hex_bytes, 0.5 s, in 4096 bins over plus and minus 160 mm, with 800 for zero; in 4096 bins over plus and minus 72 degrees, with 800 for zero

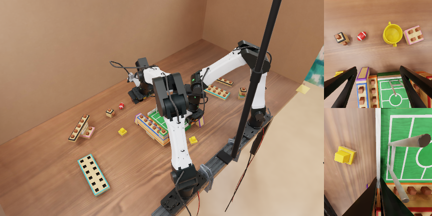R 135 866 776, -6 100 -5, -67 0 74, 6. L -105 793 879, -25 90 37, 78 -3 62, 90. Camera 912, 0 70 71, 100 0 0

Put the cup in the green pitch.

800800800800800800FFF9D89B9A877D38BA836093
